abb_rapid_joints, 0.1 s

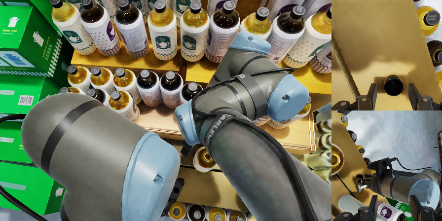R joints -59 -113 -110 -73 127 142, 372 -52 352, -63 32 -71, -61 36 70, 49. L joints -113 -150 -137 18 92 86, 277 47 35, 1 0 -100, -94 34 -1, 49. Camera 272 -45 966, 31 11 -95, 14 -99 -7
T_ROB_R: MoveAbsJ [-59.1,-113.0,-109.6,-73.1,126.7,142.0], vmax, fine, tool0;
T_ROB_R: g_MoveTo 49.1;
T_ROB_L: MoveAbsJ [-113.4,-149.8,-137.1,18.0,91.6,86.3], vmax, fine, tool0;
T_ROB_L: g_MoveTo 48.8;

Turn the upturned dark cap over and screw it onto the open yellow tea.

T_ROB_R: MoveAbsJ [-60.6,-113.4,-109.8,-74.3,128.0,140.7], vmax, fine, tool0;
T_ROB_R: g_MoveTo 49.8;
T_ROB_L: MoveAbsJ [-113.4,-152.5,-136.1,19.4,91.6,86.3], vmax, fine, tool0;
T_ROB_L: g_MoveTo 49.6;
